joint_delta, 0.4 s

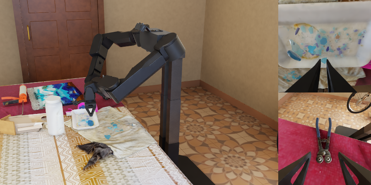R joints -68 55 122 -93 85 23 -82, 332 -381 41, -67 -20 -71, -29 96 0, 74. L joints 55 0 -90 76 77 68 -69, 511 -65 45, -2 -1 -100, -16 -99 1, 15. Torso joints 37. Base. Camera 852 1621 805, -34 -87 -34, -93 36 0

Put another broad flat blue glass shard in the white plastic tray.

R500500500500500500500502 L494504500477499483514498 B500500500
